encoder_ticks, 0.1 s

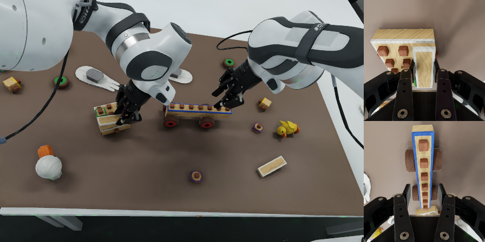R joints 4 -6 8 -135 35 128 80, 468 -209 123, -4 43 -90, -100 -2 4, 47. L joints -27 23 -23 -104 20 98 13, 413 98 56, -18 45 -87, -93 -38 0, 31. Camera 8 11 714, 52 -15 -84, -2 -99 16
2091,1982,2143,515,2446,3503,2957,47,1743,2312,1786,863,2278,3159,2200,31

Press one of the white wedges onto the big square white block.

2091,1982,2143,515,2446,3503,2957,47,1743,2348,1790,854,2280,3203,2188,0
